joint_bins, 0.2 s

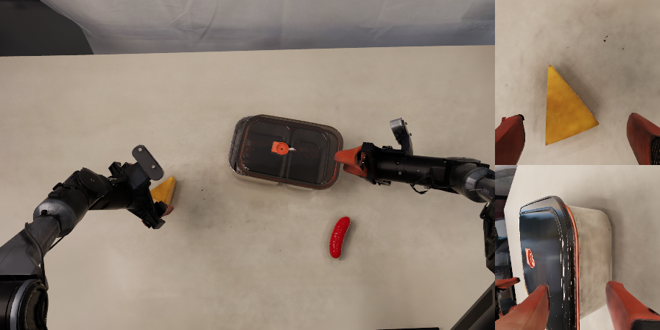R joints -10 120 -55 81 60 -59, 391 -204 79, 36 78 -50, -13 -49 -86, 46. L joints -2 102 -48 -42 33 85, 335 207 59, 26 -36 -90, -79 -61 2, 78. Camera 62 22 865, 38 -1 -92, -3 -100 0

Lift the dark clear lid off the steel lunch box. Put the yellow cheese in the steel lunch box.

136 129 128 136 125 127 119 126 144 129 106 118 152 188
